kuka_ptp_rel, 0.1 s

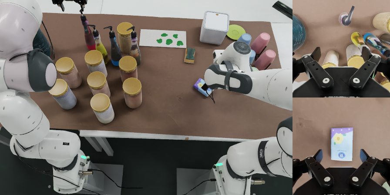R joints 11 -18 4 -157 12 147 -44, 398 -281 75, 10 13 -99, 79 -62 0, 88. L joints -4 8 -1 -85 0 95 -5, 614 396 330, 2 1 -100, 6 -100 -1, 87. Camera -196 18 1077, 44 2 -90, 5 -100 0

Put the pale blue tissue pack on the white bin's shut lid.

R: PTP_REL {A1 0.07, A2 0.32, A3 0.04, A4 0.03, A5 0.05, A6 0.28, A7 0.03}
